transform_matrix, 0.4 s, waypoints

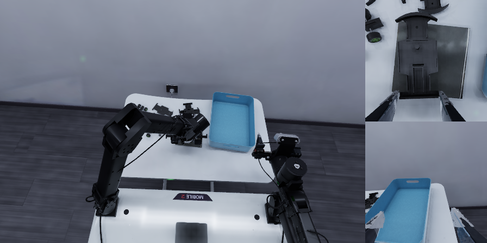R 244 -287 207, 98 5 -17, 3 -99 -11, 88. L 311 26 55, 41 0 -91, 1 -100 0, 49. Camera -169 36 938, 54 1 -84, 4 -100 1
right matrix: 0.174 0.029 0.984 0.244 -0.100 -0.994 0.047 -0.287 0.980 -0.106 -0.170 0.207; gripper: 0.088
left matrix: 0.913 0.011 0.409 0.311 0.010 -1.000 0.005 0.026 0.409 -0.001 -0.913 0.055; gripper: 0.049

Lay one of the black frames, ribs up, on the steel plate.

left matrix: 0.909 0.001 0.417 0.305 0.000 -1.000 0.002 0.024 0.417 -0.002 -0.909 0.051; gripper: 0.037
